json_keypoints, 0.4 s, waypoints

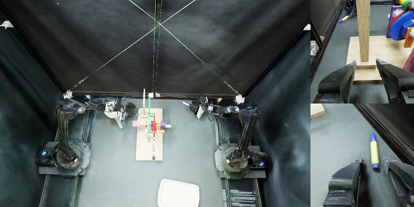R 367 -239 12, 40 76 -50, 88 -48 -2, 30. L 291 101 62, 0 -97 -26, -100 0 0, 33. Camera -218 11 1249, 43 -1 -90, 2 -100 2
{"right": {"points": [318.9, -330.3, 71.8, 345.4, -226.6, 12.0, 389.4, -250.5, 11.1]}, "left": {"points": [291.2, 217.2, 93.3, 264.3, 101.3, 62.3, 317.8, 101.3, 62.1]}}

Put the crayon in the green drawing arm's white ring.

{"right": {"points": [323.1, -329.7, 71.3, 350.5, -226.6, 11.1, 393.9, -250.1, 10.9]}, "left": {"points": [291.1, 217.2, 93.1, 264.4, 101.3, 62.2, 317.7, 101.3, 62.0]}}
